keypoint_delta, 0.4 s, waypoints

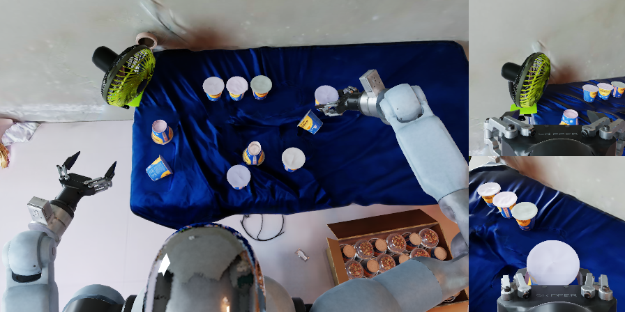R 281 1031 646, -44 75 50, 75 0 66, 68. L -355 950 421, 27 31 91, 96 -2 -28, 104. Camera 1159, 0 91 41, 100 0 0

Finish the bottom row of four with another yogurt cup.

R412544601516500507463500474
